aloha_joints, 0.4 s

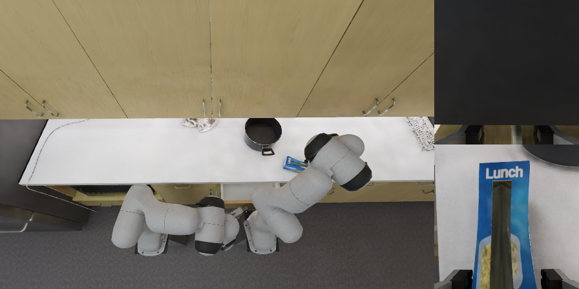R joints -56 23 6 -135 32 140 -103, 324 -607 50, 15 42 -90, 94 -33 0, 58. L joints -100 70 6 -118 144 87 -54, 100 -235 -111, 48 -88 0, 0 0 -100, 40. Camera -160 -46 1230, 48 -1 -88, -1 -100 1
[-1.746, 1.223, 0.106, -2.056, 2.505, 1.522, -0.948, 0.52, -0.973, 0.397, 0.102, -2.363, 0.559, 2.435, -1.799, 0.75]

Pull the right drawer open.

[-1.748, 1.226, 0.106, -2.051, 2.504, 1.523, -0.947, 0.52, -0.971, 0.373, 0.099, -2.369, 0.551, 2.418, -1.788, 0.23]
